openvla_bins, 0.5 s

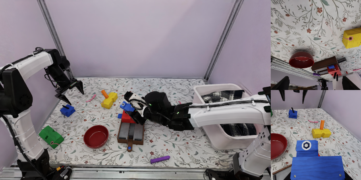R -16 84 603, -66 -9 75, 56 -72 41, 60. L -321 42 693, 37 78 50, 52 -62 58, 86. Camera 649, -1 -77 -64

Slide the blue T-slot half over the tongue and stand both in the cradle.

128 128 128 128 128 128 53 87 131 151 136 104 144 232
